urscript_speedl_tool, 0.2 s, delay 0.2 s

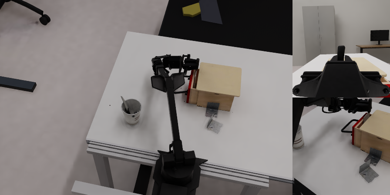R 179 984 927, 95 -23 -23, -23 3 -97, 13. Camera 1118, -1 79 62, 100 1 0

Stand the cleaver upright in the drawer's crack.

speedl(in_tool([0.000, 0.000, 0.002, 0.00, 0.00, 0.00]), a=5)
rq_move(255)
